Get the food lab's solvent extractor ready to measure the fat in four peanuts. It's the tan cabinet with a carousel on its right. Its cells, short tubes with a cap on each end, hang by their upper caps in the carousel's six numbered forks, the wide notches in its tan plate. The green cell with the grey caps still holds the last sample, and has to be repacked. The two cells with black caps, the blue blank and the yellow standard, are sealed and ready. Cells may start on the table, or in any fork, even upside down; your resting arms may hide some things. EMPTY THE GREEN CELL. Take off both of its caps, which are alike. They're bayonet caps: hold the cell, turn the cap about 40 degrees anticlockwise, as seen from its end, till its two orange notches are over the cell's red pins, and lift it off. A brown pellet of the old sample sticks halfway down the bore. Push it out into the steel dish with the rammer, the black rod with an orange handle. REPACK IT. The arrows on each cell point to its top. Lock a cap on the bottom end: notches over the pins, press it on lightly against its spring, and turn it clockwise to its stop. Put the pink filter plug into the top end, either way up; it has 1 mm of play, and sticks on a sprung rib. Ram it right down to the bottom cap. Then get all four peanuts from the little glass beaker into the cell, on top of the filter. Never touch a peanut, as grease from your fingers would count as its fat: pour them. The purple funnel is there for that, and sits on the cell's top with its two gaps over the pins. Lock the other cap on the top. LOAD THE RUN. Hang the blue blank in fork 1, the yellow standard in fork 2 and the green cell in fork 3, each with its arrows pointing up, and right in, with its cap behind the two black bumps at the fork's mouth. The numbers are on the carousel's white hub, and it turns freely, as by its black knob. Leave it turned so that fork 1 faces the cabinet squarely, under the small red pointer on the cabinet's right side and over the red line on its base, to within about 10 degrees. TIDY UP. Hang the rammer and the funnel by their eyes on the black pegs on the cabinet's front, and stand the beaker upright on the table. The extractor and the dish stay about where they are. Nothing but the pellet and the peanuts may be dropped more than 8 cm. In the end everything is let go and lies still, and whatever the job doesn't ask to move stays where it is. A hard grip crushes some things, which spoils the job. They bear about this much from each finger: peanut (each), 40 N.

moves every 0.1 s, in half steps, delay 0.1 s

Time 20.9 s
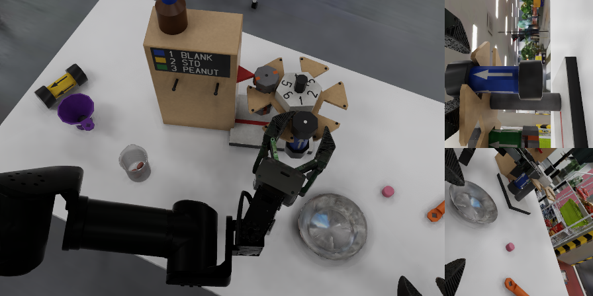C563 R579683289469539587585553506094e535653183 L541666353548500588412500548061e430637292

hold
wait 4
R514504513493512496460 L485492477
R526510528485522490460 L472486452
R525504539486524487460 L474492428495504495500
R525502537487524489460e501502518 L476500420488504493500
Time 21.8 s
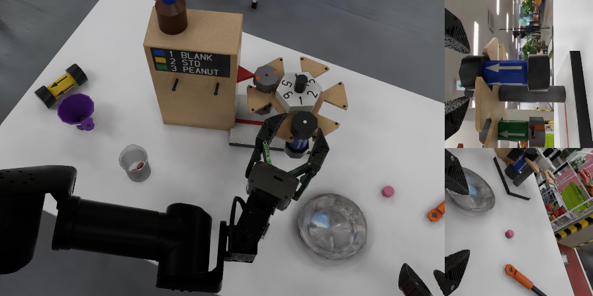C563 R584686293484549586587547489060e534653186 L536663347546499589411501546061e426637292

R514500527490516492476e507500511 L481502437490504494500
R518502528487516491486 L482502436488504493500
R529508536484524488495 L473504431482504488500
R512498530492514494500 L485506446485506492500
R512500528492514494500 L497508476475500463500
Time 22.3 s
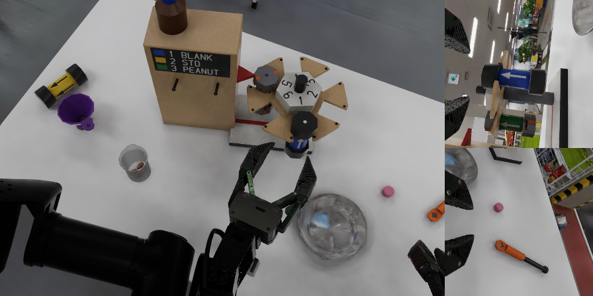C563 R590687300503559581587538469037e535654192 L529663334548506588413513547061e419639287

R529508531484526488500e513500525 L505502488460496430500
R526506543484528488500 L505510486453496420500
R526506543484526488500 L501508489455494419500e524546421
R526508543484528488500 L504508491453494422500e526540422
R527508544486528485500 L503508489453494420500
